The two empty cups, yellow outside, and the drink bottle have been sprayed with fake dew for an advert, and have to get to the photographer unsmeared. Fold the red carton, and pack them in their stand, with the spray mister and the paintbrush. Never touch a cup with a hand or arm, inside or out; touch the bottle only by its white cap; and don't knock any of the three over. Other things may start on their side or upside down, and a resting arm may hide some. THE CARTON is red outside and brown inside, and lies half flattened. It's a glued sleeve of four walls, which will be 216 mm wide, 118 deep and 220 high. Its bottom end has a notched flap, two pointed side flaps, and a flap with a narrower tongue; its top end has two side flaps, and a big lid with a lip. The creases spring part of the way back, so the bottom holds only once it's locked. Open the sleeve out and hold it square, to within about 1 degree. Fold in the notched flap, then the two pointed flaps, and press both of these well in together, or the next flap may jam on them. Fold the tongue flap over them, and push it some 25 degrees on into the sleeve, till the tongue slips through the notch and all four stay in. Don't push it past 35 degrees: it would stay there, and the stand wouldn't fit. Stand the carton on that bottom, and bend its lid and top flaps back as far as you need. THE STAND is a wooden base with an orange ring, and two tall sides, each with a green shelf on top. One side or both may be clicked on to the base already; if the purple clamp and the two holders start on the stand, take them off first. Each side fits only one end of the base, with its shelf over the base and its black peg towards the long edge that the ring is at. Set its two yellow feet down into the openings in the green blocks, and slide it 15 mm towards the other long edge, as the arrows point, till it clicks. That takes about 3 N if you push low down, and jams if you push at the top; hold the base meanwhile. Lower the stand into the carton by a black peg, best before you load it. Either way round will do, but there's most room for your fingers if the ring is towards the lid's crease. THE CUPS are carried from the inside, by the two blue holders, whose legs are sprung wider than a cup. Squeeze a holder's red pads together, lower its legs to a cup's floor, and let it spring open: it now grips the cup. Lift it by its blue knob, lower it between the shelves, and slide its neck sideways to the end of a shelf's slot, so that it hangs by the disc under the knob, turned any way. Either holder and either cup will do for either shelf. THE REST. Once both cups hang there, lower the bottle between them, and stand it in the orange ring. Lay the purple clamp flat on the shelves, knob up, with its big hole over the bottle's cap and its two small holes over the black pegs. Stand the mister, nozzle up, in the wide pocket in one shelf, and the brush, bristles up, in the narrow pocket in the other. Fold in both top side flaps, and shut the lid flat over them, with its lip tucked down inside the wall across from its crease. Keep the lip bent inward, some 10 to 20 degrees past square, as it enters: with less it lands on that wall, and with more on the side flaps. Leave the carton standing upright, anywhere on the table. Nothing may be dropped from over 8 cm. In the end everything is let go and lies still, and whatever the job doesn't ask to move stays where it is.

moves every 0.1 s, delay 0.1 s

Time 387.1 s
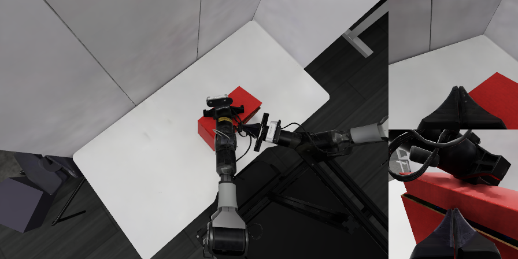C579 R544676290407521532533500595000 L529676319508553585598479503000

R500500496 L503510501506504506500
R500500496 L503510501506504506500
R499500496 L502510501506503506500
R499500496 L502510500507504506500
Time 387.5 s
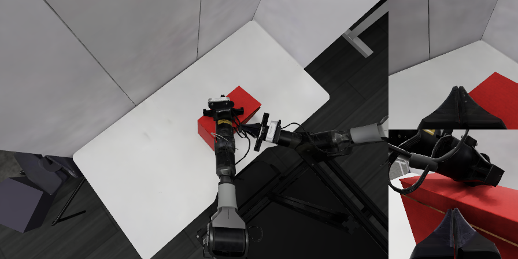C579 R544676290408521532533500594000 L529676320508546589599485499000

R500500496 L502509500507504507500
R499500496 L502509499507504507500
R499500497 L501509498506504507500
R499500497 L500508498506503506500
